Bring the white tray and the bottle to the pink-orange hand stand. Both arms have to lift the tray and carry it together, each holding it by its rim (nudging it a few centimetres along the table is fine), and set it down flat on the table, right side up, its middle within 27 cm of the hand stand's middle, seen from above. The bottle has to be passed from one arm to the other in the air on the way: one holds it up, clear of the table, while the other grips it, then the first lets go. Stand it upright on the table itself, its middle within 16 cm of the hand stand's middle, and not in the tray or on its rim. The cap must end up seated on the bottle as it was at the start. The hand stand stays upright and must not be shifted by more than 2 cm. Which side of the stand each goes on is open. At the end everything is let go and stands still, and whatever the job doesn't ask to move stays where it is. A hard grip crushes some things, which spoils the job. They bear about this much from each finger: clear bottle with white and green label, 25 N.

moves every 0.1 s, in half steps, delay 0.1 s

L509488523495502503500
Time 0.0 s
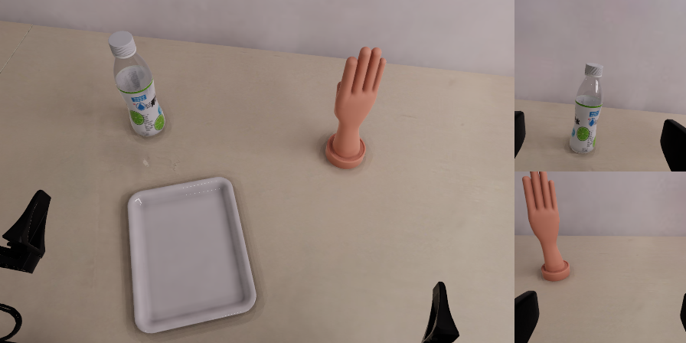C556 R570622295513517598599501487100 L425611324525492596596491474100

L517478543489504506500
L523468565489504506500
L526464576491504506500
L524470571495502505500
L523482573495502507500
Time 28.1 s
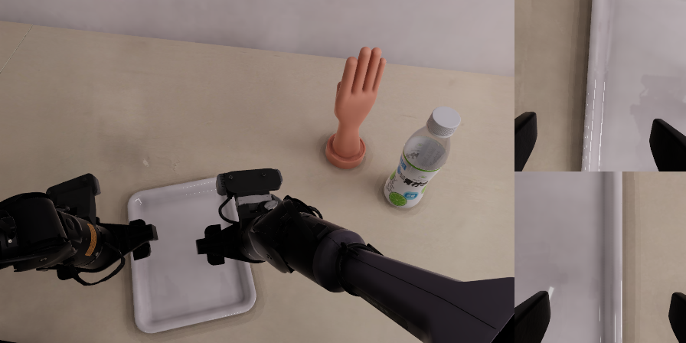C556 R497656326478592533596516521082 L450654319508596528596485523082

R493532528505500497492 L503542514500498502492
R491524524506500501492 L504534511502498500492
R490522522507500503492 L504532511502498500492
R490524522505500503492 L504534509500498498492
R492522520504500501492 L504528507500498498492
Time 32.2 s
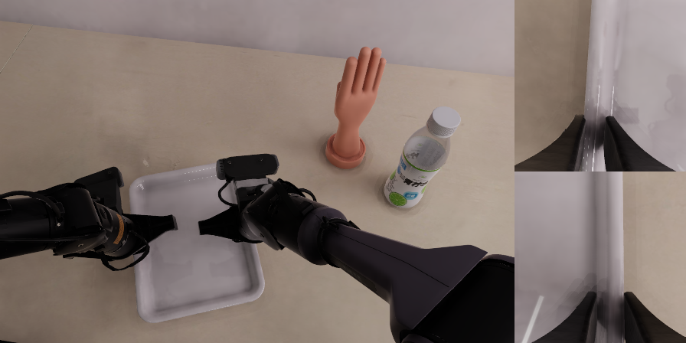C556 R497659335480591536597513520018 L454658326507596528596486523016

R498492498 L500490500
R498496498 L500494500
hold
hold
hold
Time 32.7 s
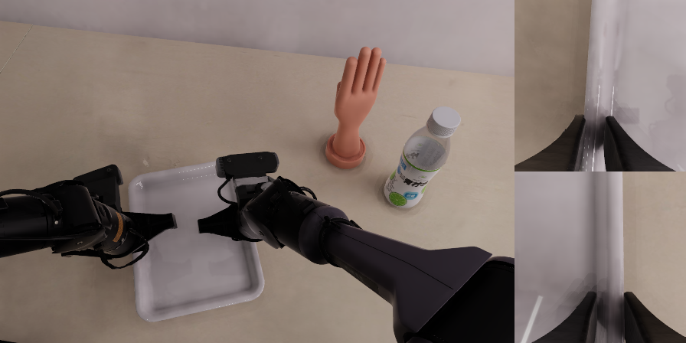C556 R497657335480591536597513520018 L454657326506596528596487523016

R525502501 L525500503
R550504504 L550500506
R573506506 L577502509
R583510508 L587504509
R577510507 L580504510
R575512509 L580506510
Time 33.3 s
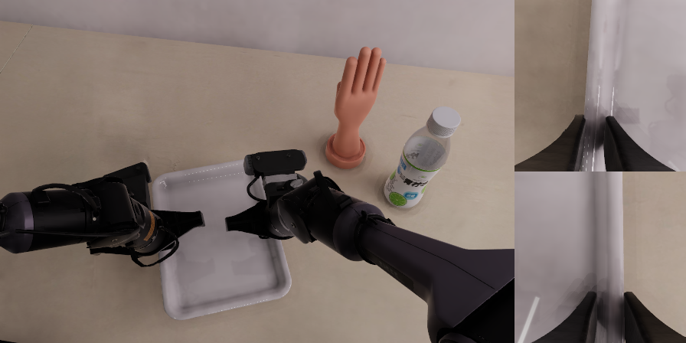C556 R509657336481592535597513520018 L466657326507596527596487524016

R580514510 L582508512
R577516509 L580510512
R555512507 L557508509
R538524505 L538520509
R526532505 L528530509
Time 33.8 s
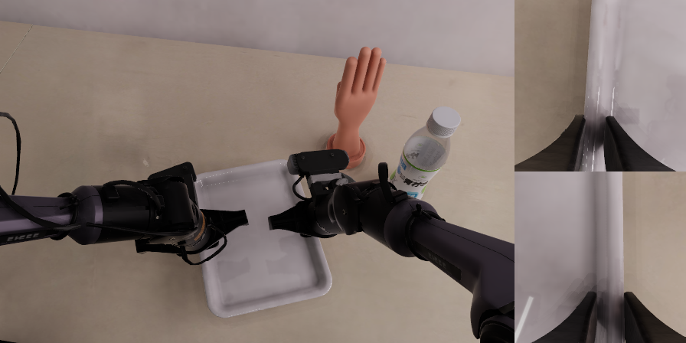C556 R524659337480592534597514520018 L481659327506596527596487524016

R524538505 L524534509
R520536506 L520534508
R517530505 L518528509
R511526506 L512526508
R509524504 L508524509
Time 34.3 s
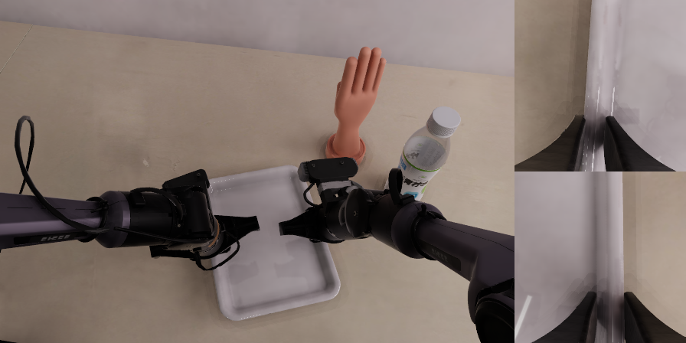C556 R527665337479591535597514521018 L484664328505596527596488524016

R505524503 L506524507
R505526503 L503526505
R504528501 L501528504
R504522501 L501524504
R504516499 L501518504
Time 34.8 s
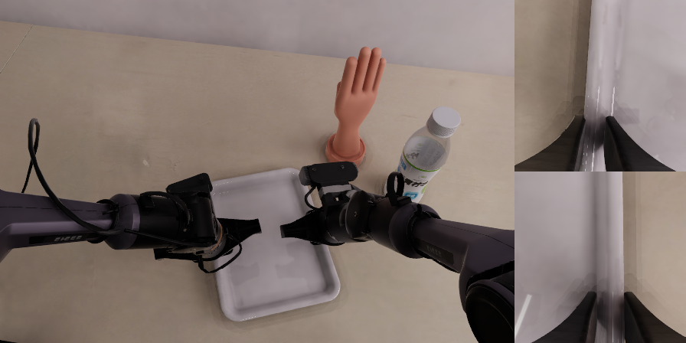C556 R528668337479591535597515521018 L485667328505596527596489524016

R504512499 L501512504
R504510499 L501512504
R504510499 L500512502
R504508499 L500510502
R502506500 L498506502
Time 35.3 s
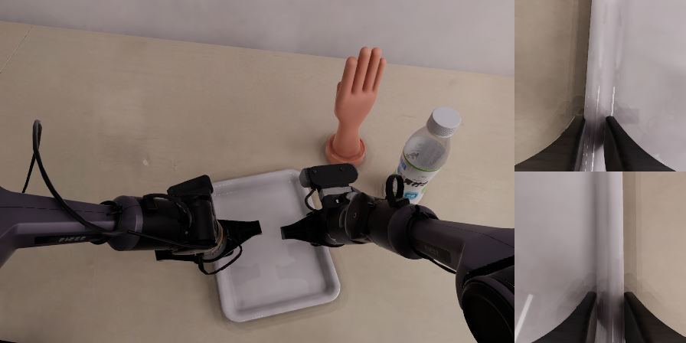C556 R528669338479591536597514520018 L485668328505596528596488524016

R500504500 L496502503
hold
hold
hold
R500498500502498500518 L500498498500500500520
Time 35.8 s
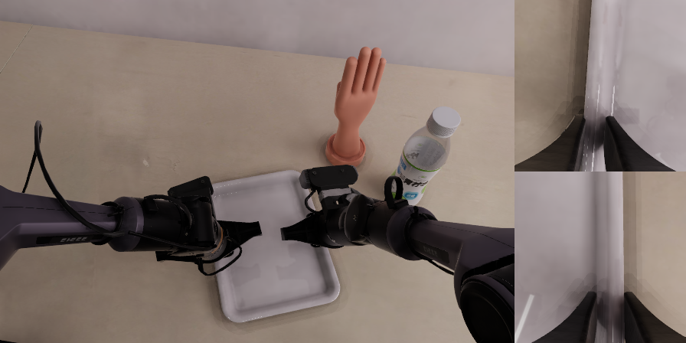C556 R528670337479591536597514520018 L485669328506596528596488523016

R502496500502498500518 L500496498500500500520
R504496497500502500512 L500494498500500500513
R506494499498506502500 L502492498
R511474492499506504500 L500472492
R515452483499506504500 L499450486
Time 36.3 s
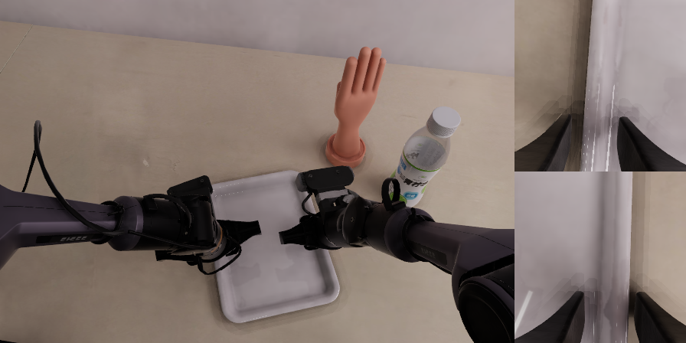C556 R527670337479591536596512524035 L485669329506596528596488524035

R522428469496506503500 L497420476
R530414459495508503500 L500400467
R532418459494508501500 L499400465
R531426461494508501500 L498408468
R525456472492508502500 L497442476
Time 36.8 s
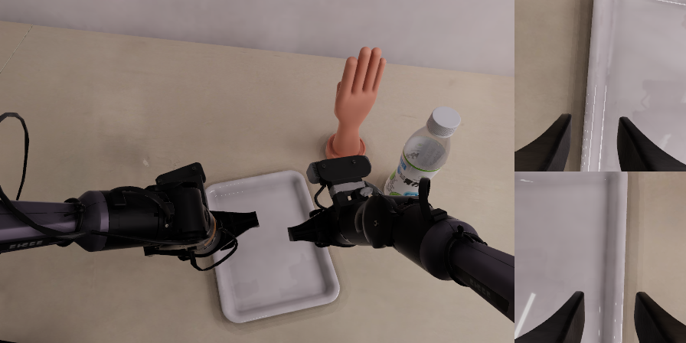C556 R530654332478590538596513525035 L484653325505596529596487524035

R519480482492508502500 L501468484
R514494491494508501500 L502486489
R511496496496508501500 L505490493
R511496496496508501500 L507490493
R511496496496508501500 L507490493
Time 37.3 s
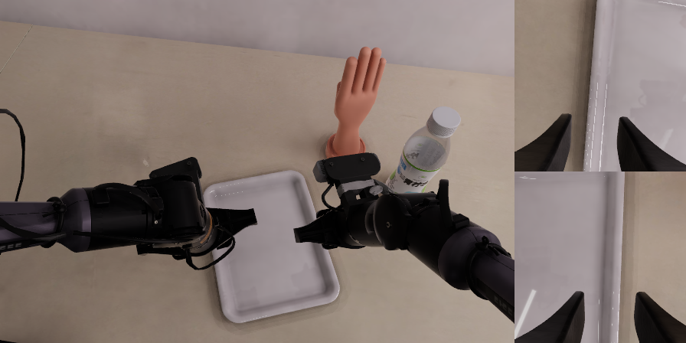C556 R531650330478590537596513525035 L483649323505596529596488524035

R507498496496506501500 L505490495
R506498499 L503494495
hold
hold
hold
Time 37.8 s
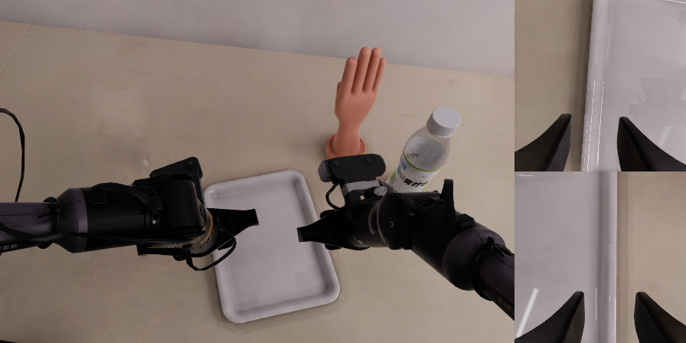C556 R533650329479591536597514522035 L484648322506596528596487524035

R498498502
hold
hold
hold
hold
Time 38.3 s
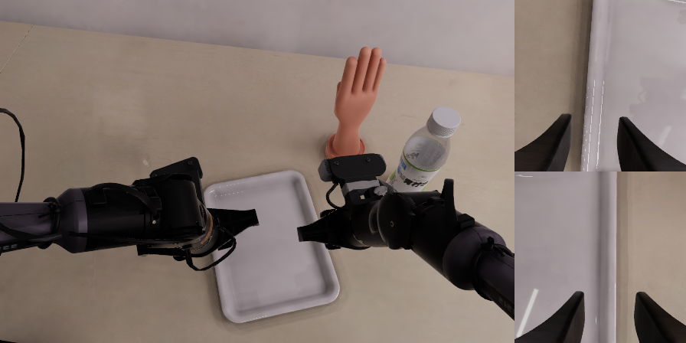C556 R533650329479591536597514522035 L484648322506596528596487524035

hold
hold
hold
hold
hold
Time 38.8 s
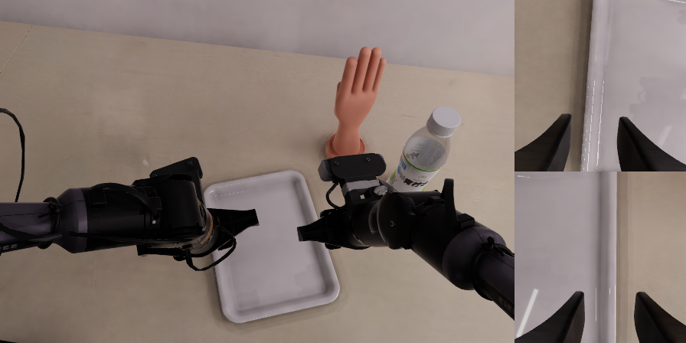C556 R533650329479591536597514522035 L484648322506596528596487524035

hold
hold
hold
hold
hold
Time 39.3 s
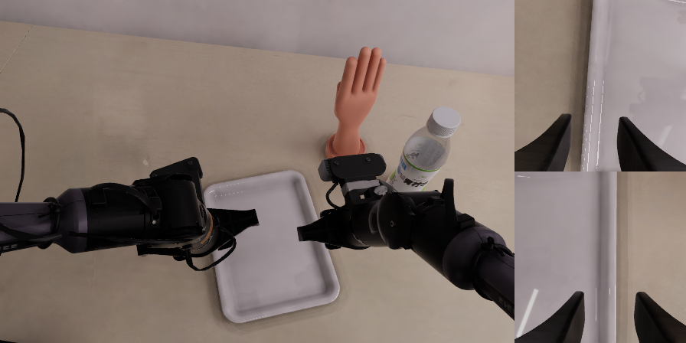C556 R533650329479591536597514522035 L484648322506596528596487524035

done
